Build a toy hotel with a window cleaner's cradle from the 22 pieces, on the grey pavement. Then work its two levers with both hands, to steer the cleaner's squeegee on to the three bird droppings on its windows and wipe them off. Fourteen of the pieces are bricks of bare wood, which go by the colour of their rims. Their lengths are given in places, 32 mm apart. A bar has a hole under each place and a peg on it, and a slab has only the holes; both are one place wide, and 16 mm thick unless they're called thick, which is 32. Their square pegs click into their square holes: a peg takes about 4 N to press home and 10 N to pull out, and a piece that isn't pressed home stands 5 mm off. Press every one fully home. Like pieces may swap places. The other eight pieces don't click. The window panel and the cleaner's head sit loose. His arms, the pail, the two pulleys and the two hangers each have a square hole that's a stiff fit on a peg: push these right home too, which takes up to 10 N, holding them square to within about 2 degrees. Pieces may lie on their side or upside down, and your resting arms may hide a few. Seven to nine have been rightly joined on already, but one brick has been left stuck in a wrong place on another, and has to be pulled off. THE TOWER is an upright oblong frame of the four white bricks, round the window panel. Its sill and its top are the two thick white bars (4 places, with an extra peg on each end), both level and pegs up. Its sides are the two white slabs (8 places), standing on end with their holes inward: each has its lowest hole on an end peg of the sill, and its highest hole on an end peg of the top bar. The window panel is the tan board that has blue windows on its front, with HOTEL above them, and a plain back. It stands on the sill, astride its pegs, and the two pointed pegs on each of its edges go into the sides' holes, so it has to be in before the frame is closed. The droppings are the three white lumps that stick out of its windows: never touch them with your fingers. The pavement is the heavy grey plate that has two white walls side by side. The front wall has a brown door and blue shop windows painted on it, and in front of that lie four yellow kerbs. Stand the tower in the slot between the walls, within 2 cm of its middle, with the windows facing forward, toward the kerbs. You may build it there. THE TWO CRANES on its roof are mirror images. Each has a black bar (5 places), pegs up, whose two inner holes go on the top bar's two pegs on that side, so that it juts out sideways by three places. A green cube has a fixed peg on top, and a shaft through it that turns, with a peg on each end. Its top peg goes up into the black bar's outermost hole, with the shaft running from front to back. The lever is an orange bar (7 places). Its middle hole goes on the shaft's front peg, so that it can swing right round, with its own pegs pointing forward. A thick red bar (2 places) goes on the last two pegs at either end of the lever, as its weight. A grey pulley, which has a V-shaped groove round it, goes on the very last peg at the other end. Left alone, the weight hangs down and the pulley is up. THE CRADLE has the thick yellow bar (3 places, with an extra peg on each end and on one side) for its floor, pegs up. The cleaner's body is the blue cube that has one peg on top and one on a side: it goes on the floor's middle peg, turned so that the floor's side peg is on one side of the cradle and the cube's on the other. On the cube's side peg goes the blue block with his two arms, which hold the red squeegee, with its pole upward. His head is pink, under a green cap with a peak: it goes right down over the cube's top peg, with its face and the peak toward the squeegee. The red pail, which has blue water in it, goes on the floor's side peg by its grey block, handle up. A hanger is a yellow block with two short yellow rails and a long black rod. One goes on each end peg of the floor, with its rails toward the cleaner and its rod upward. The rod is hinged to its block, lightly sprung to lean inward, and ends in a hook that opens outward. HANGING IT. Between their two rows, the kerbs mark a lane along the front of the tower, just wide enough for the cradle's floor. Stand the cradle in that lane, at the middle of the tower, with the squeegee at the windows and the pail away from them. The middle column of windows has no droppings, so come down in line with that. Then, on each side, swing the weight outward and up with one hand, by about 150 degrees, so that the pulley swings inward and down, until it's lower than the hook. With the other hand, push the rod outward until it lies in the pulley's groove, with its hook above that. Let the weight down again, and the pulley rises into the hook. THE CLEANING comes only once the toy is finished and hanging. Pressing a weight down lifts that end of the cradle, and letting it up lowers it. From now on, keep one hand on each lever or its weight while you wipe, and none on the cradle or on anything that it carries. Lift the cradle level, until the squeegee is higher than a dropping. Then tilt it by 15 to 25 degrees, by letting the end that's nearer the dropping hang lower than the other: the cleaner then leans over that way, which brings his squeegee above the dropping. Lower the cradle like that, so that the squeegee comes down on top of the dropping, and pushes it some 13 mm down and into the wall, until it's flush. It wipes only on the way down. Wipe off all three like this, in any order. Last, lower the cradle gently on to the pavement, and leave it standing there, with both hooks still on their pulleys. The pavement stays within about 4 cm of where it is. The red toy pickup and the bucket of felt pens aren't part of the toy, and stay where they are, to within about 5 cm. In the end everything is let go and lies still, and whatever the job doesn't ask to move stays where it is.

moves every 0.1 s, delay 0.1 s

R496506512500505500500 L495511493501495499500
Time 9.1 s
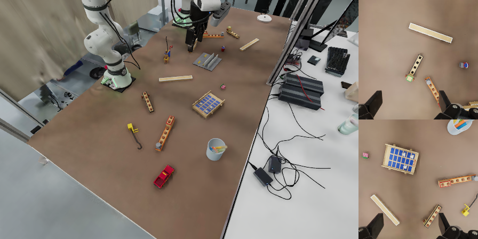C555 R517603416493600504451500413087e418550467 L637604647501600498452499412088e531545706

R492511523499510500500 L490522486502490498500
R488517535499515500500 L485532479503485497500
R484519544498517499500 L481537476504483496500
R481519548498519498500 L480537476505482495500
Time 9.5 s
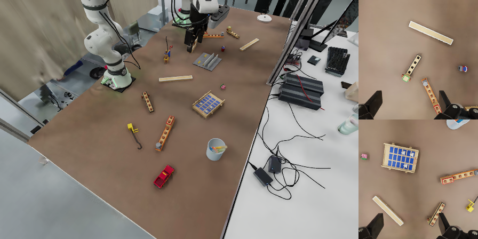C555 R516607421491600505444499417087e416549469 L635610643501600499460500408088e531545705

R478519549498520498500 L480536478505481495500
R476520549498520498500 L481535479505481494500
R476520548498520497500 L482535479504481494500
R476521548498521497500 L482535479504481494500
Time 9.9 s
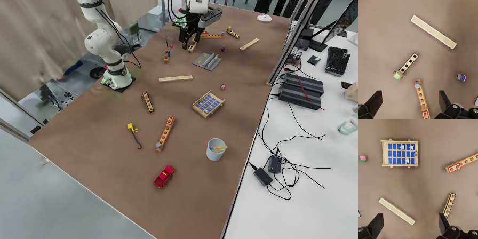C555 R512612434492600504431497428087e407546475 L629621636503600504477505403088e530545704

R477521547498521497500 L483536478504481494500
R477522547498521497500 L484536478504481494500
R478521546499521497500 L485536477504481493500
R478521546499521497500 L485537476504481493500
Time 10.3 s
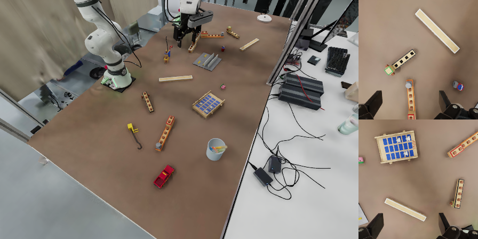C555 R507619447493600503418496443087e398544481 L623632629505599509496509401088e530546701

R478521545499521497500 L485536475503481492500
R479521545498521497500 L485536475503481492500
R479521545498521497500 L486536475503482492500
R479520545499521497500 L486536475503482492500
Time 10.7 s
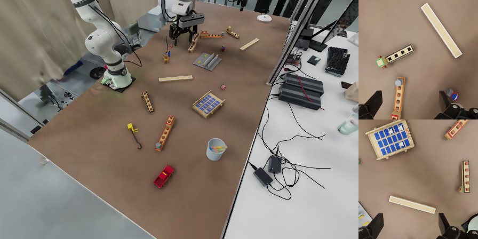C555 R502625460494600502409495459087e390543486 L618643622508599514516513402088e532547697

R479520544499521497500 L486536475503482492500
R480519543499521497500 L486536474502482492500
R480519542499521497500 L486536474502482492500
R480520543499521497500 L487536473502482491500
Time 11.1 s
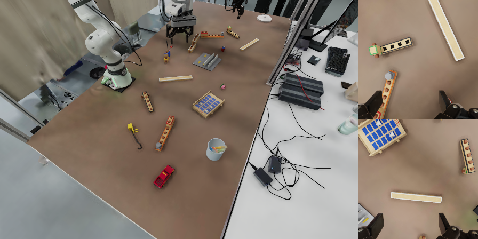C555 R498632473495600502403495477087e384544490 L613655615510598519534515407088e536549692

R481520542498521497500 L487536473502482491500
R481520542498521497500 L487536472502482491500
R481519542499521497460 L488535470501482491462
R481519542499521497460 L489535469501482490462
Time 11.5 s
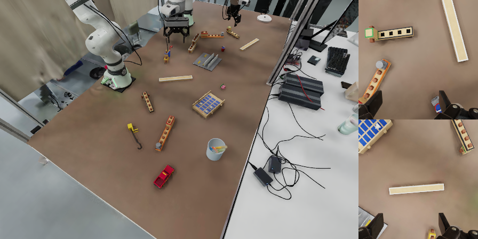C555 R492639488496600501400496498083e378545495 L606668609512596525553515416085e539553685

R482519541499521497460 L490534468501482490465
R482519540499521496460 L490535468501482490476
R483519540499521496467 L490535467501482489486
R483519540499521497476 L491535467501482489500
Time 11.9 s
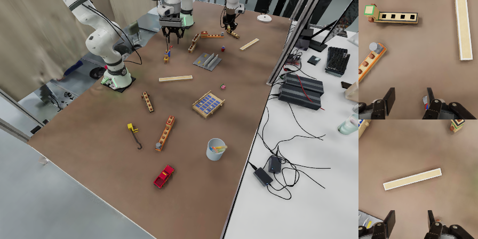C555 R488644500497600501401496515051e373546498 L601677602514595529566513426052e542557678

R485516534499519497485 L492535467501483489500
R488513528499516497494 L494533469501484489500
R491509521499513497500 L496529473501485490500
R493507516500511497500 L498524477501487491500
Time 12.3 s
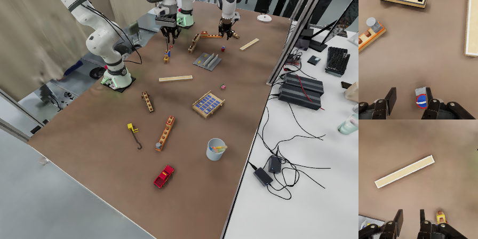C555 R484650510497600500405498530031e370547501 L596688595516593532578508438050e544564669

R495504510500508497500 L502514483501491493500
R497502506501506498500 L503510485502493494500
R498500503501504498500 L504507488502494494500
R499499502501504498500 L503506488502494494500
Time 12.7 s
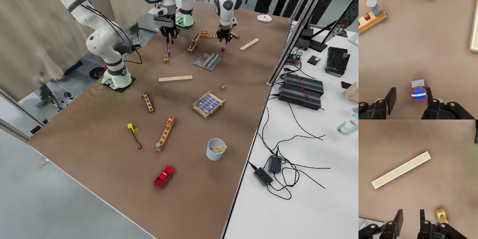C555 R482651513498600499407498535031e369548502 L593695591516593534584505446050e545569663

R499498502501503498500 L502505489502495494500
R499498501501503498500 L502505490502495494500
R499499501 L503505491502495494500
L503505491502496494500
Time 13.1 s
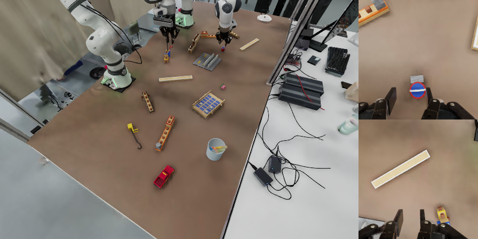C555 R482651514499600500407499537031e368548502 L592697589516592535587504450050e545571660

L503504492502496495500
L504502493501497495500
L505499495501498496500
L506497496501499496500
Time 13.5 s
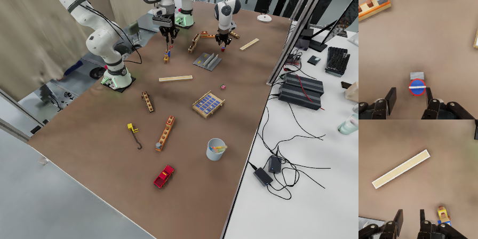C555 R482651514500600500408500538031e367549502 L592699587517592536588503453050e545573658

L506496496501499496500
L505496496501499496500
L504497497501499497500
L502499498
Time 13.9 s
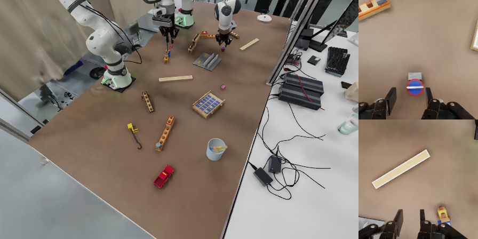C555 R482651514500600500408500538031e366549502 L593699587519591537589501454050e544574658

hold
hold
hold
hold
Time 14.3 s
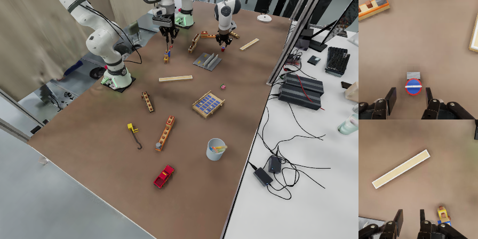C555 R482651514500600500408500538031e367549502 L593699586519591537589500454050e544575657

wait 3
L502510503
L504521505
L505527508
L506531508499499500500
L504527506
